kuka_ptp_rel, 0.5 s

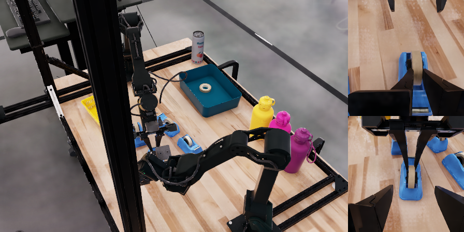R joints 48 90 39 -5 45 45, -155 -145 98, 19 79 -58, 97 -23 0, 51. L joints -15 122 75 3 -1 1, -136 -65 58, -17 -69 -70, -97 25 -1, 12. Camera -449 -754 981, 35 62 -70, 87 -49 0

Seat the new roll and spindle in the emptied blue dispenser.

R: PTP_REL {A1 -1.44, A2 -2.14, A3 -2.19, A4 2.22, A5 -1.17, A6 -3.05}
R: GRIP(52.4)
L: PTP_REL {A1 -0.02, A2 0.32, A3 -0.28, A4 0.76, A5 -0.02, A6 0.12}
L: GRIP(25.3)
